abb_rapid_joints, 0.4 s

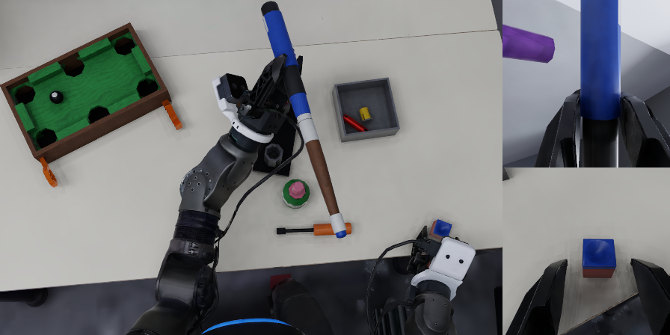R joints 40 -56 11 -24 59 -16 -36, 177 -324 23, 78 -40 -49, -45 -89 1, 46. L joints -53 -12 9 42 -106 39 -20, 400 -86 256, 60 -55 58, -8 69 72, 27. Camera 75 -3 946, 26 -3 -96, -10 -100 0
T_ROB_R: MoveAbsJ [39.7,-55.8,10.6,-24.5,58.7,-15.8,-35.9], vmax, fine, tool0;
T_ROB_R: g_MoveTo 45.9;
T_ROB_L: MoveAbsJ [-53.4,-12.4,8.8,42.5,-105.7,39.2,-20.0], vmax, fine, tool0;
T_ROB_L: g_MoveTo 27.0;

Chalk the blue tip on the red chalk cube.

T_ROB_R: MoveAbsJ [32.4,-53.8,12.2,-17.7,60.5,-13.5,-33.7], vmax, fine, tool0;
T_ROB_R: g_MoveTo 2.7;
T_ROB_L: g_MoveTo 0.0;
